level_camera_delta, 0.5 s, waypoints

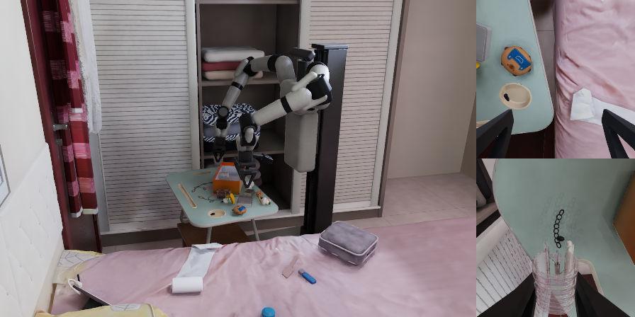R -108 783 2141, -12 99 10, -2 10 -100, 32. L 27 668 1565, -1 100 0, 21 0 -98, 79. Camera 851, 0 34 94, 100 0 0

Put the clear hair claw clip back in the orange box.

R532429444499513501468 L500500500500500500501
